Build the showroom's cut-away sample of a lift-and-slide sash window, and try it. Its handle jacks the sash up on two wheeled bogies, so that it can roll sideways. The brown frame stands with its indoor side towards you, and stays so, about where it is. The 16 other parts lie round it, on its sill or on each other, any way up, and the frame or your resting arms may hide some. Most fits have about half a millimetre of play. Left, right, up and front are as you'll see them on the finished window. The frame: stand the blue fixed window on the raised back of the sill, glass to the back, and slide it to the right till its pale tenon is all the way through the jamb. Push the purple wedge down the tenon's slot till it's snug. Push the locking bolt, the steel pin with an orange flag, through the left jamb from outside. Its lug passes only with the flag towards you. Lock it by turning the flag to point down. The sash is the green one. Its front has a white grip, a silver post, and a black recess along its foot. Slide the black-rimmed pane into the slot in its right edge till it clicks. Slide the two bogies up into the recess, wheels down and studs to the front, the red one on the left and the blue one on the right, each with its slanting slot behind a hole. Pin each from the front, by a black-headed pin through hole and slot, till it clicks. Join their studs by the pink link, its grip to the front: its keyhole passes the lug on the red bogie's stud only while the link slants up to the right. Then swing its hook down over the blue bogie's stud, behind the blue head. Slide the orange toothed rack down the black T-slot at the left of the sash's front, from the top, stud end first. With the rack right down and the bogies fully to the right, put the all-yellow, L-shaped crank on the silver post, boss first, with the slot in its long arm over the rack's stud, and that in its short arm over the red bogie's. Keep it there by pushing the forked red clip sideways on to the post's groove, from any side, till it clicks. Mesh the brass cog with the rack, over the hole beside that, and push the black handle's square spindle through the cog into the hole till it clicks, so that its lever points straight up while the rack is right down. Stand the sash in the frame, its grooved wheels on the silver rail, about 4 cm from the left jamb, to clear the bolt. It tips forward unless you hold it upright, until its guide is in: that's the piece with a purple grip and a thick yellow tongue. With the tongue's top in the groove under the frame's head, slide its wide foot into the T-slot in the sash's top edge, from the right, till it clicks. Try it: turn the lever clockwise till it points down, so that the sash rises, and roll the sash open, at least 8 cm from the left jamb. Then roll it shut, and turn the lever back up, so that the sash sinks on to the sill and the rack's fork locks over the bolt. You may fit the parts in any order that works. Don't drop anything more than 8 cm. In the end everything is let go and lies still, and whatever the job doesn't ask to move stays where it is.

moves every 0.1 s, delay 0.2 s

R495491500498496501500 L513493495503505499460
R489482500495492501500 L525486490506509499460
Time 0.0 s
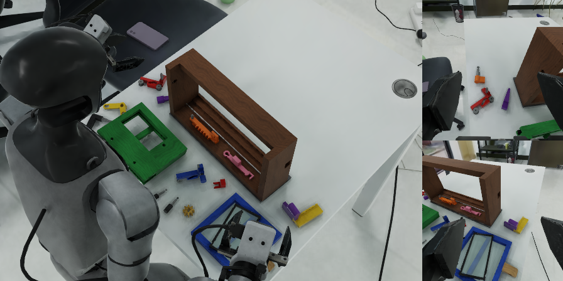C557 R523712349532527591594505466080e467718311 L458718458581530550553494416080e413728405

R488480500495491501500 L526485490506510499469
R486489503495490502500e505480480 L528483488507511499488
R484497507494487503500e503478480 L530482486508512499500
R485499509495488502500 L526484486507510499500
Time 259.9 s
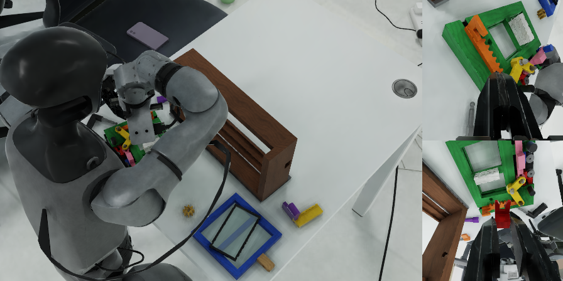C557 R461728417496597523402501480014e496669381 L450750432557562446483444419000e396697430

R484507515503479499490
R486512516503480499490
R487517516503480499490
R492522514502486499490
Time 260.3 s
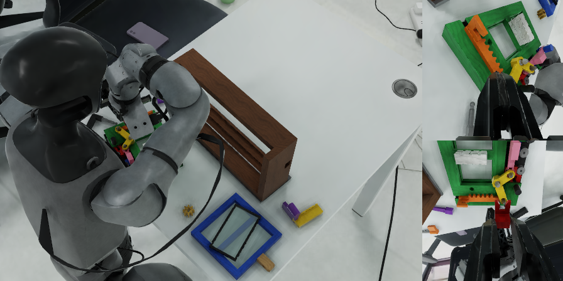C557 R452732421487597520414499450014e488673386 L450750432557562446483444419000e396697430

R498521513503492498490
R501520510502497498490
R501514509502498499490
R502512508
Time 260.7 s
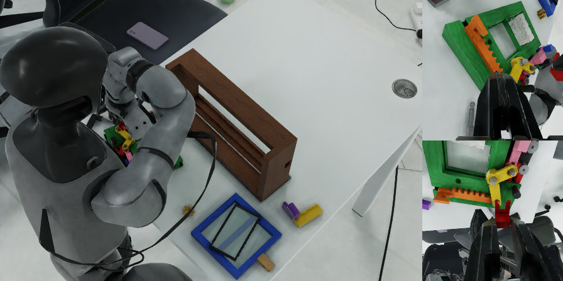C557 R447740423484597518423499436014e482678389 L450750432557562446483444419000e396697430

R503510507
R502509505
R502506505
R502504505
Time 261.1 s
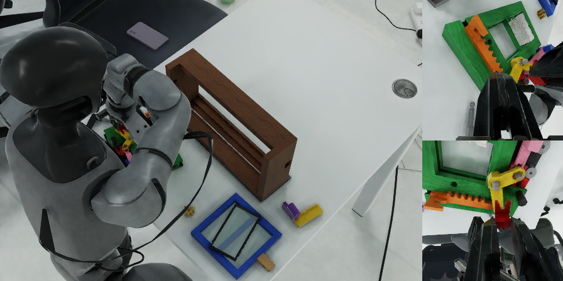C557 R447745425483597518425499434014e480680389 L450750432557562446483444419000e396697430

R502504505
R502504505
R502504504
R503503504
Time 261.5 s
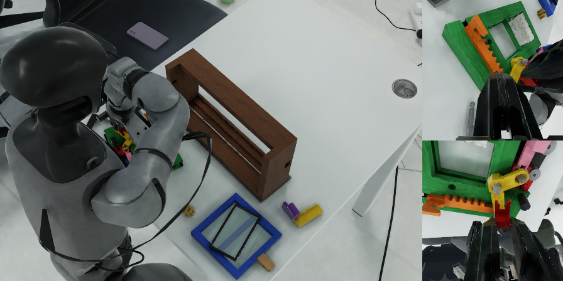C557 R447746425483597518425499434014e479682389 L450750432557562446483444419000e396697430

R502503504
R502502504
R502500504
R503499504
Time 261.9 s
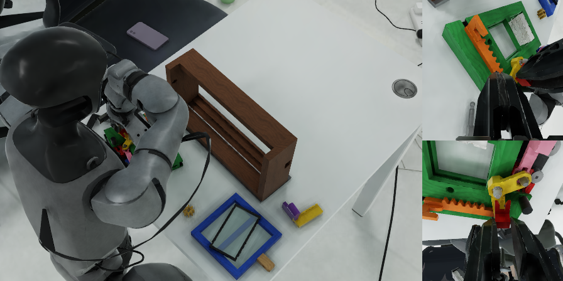C557 R447748425483597518424499434014e479683389 L450750432557562446483444419000e396697430

R503499504
R503499504
R503499504
R502498503
R501498502
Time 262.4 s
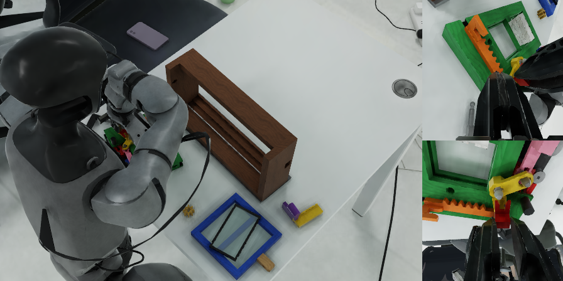C557 R447749425483597518424499435014e479683389 L450750432557562446483444419000e396697430

R501499502
hold
hold
hold
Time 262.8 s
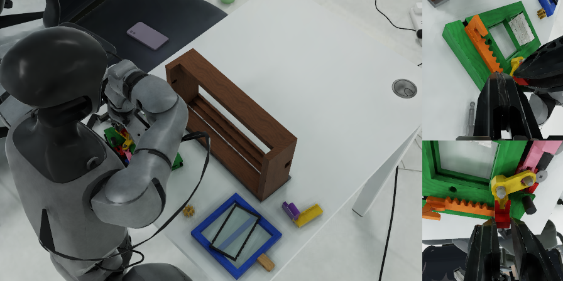C557 R447748426484597519424500435014e479683389 L450750432557562446483444419000e396697430

hold
R501502499 L500505500
R503504499 L500510500
R502504499 L500512500
R502503499 L500510499
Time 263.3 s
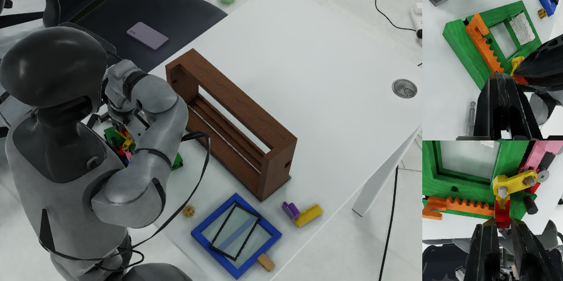C557 R448749426484597519424501435014e479683389 L450751432556562446483445418000e396697430

R500502498 L500506499
R500502498 L500504498
R500501499 L499505498500499501500
L498506498
